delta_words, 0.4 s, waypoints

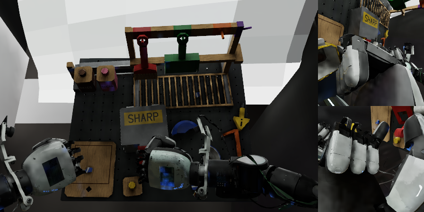R -12 736 223, -25 96 10, 96 23 13, 27, tips 51 105 74, 54 53 78, 28 80 14, 41 79 -2, 54 79 -14. L -254 700 184, -1 100 0, 89 1 45, 46, tips 38 -110 75, 38 -37 78, 23 -73 15, 37 -72 0, 53 -72 -12. Camera 851, -2 90 43, 100 2 0

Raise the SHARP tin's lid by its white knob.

R right 18 down 4 away 16 tipaway 6 cw 5 tipleft 1 open 6t500499500i500500500 L right 0 close 46t500500500i500500500
